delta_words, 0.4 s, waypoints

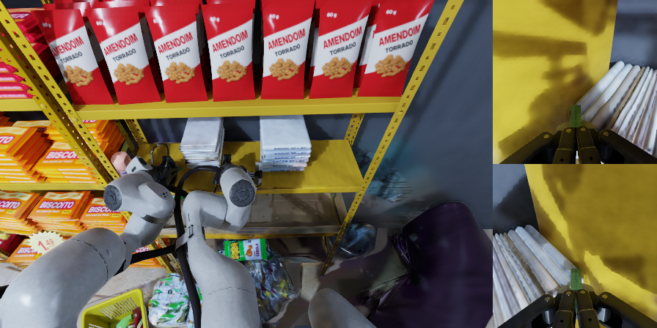R -107 720 622, -23 58 78, 0 80 -60, 0. L -291 719 620, 22 58 78, 0 -80 60, 0. Camera 752, -3 75 66, 100 3 0

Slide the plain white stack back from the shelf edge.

R left 4 down 9 away 50 ccw 1 L right 6 down 9 away 51 cw 1 tipright 1 close 1
